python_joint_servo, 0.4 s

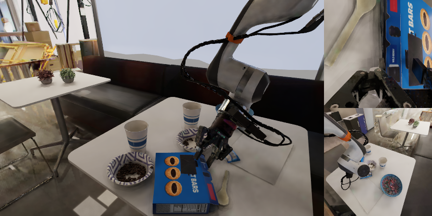R joints -4 32 -4 -131 84 130 -40, 490 71 45, 20 71 -67, 63 43 65, 47. Camera 331 519 444, 53 -74 -42, -82 -57 -1
arm.servo_j([-0.076, 0.559, -0.067, -2.290, 1.460, 2.276, -0.690])
arm.gripper.move(0.047)

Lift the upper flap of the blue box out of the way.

arm.servo_j([-0.075, 0.586, -0.067, -2.275, 1.469, 2.283, -0.696])
arm.gripper.move(0.048)
